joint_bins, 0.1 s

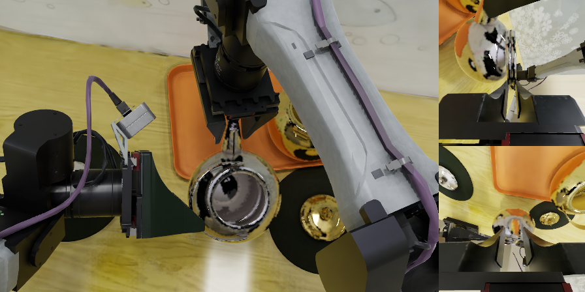R joints 28 125 126 -86 -8 10, 336 -14 165, -1 16 -99, 31 -94 -16, 34. L joints -12 75 27 15 64 -36, 215 21 149, 18 -95 -24, -36 -29 89, 14. Camera 100 -23 699, 37 4 -93, 10 -100 0

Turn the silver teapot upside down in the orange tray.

128 128 128 128 128 128 101 128 128 128 128 128 128 0
